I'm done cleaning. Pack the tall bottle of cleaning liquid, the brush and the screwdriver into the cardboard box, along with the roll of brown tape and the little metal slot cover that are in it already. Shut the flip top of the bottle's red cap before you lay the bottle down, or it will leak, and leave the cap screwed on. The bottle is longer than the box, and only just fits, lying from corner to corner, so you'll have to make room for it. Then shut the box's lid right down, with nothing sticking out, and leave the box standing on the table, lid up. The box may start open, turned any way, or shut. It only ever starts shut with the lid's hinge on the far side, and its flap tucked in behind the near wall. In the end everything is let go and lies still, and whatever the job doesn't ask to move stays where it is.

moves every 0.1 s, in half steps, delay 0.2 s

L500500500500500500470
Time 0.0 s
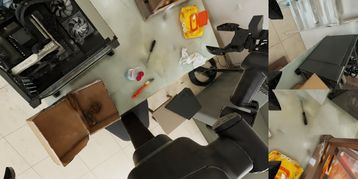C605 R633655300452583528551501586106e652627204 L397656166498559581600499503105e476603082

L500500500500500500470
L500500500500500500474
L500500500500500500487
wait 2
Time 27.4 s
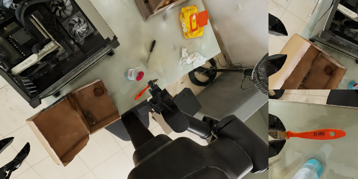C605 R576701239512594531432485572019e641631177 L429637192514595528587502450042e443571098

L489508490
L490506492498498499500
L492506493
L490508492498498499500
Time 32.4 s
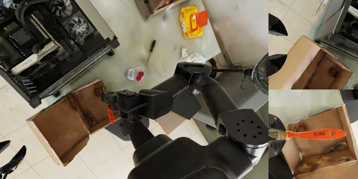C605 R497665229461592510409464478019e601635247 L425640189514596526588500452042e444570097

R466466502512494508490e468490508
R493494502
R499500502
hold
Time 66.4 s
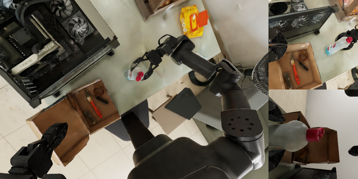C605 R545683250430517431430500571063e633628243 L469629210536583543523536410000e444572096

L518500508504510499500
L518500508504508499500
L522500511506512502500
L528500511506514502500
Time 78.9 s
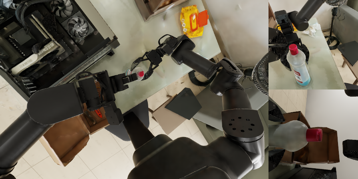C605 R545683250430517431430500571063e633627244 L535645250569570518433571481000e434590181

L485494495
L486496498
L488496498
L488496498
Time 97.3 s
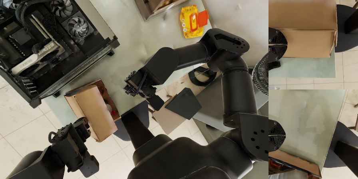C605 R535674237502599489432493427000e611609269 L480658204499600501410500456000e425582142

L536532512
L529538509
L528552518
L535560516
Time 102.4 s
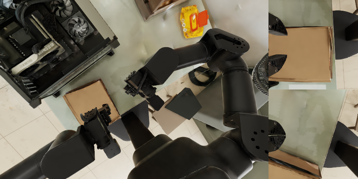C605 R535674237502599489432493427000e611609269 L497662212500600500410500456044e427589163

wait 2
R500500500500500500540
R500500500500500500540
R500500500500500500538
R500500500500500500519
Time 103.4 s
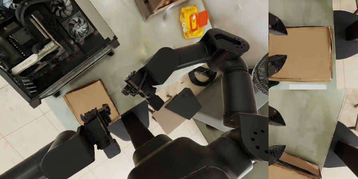C605 R535674237502599489432493427044e611609269 L497662212500600501410500456044e427589162

hold
hold
hold
hold
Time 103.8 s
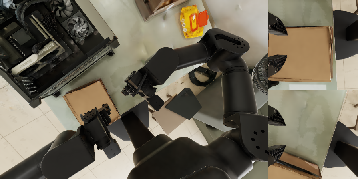C605 R535674237502599489432493427044e611609269 L497662212500600501410500456044e427589162

hold
hold
hold
hold
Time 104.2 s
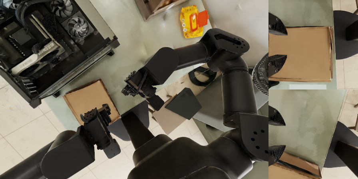C605 R535674237502599489432493427044e611609269 L497662212500600501410500456044e427589162

hold
hold
hold
hold
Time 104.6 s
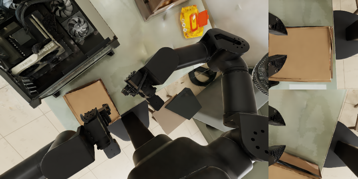C605 R535674237502599489432493427044e611609269 L497662212500600501410500456044e427589162

done
